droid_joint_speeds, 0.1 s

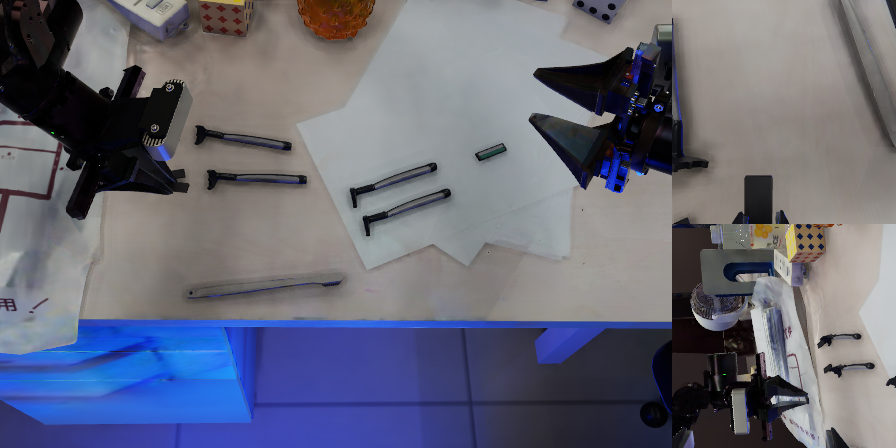R joints -12 82 50 0 -62 60, 372 -219 200, 55 79 -27, -16 -22 -96, 52. L joints -8 116 90 -64 38 94, 357 142 70, -14 -60 -79, -98 21 1, 9. Camera -1 -1 697, 44 -5 -89, -1 -100 5

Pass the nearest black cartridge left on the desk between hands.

[0.80, -0.35, -0.87, 1.70, 0.93, 1.75, 0.39, -0.07, -0.24, -0.16, 0.47, 0.91, -0.90, 1.00]
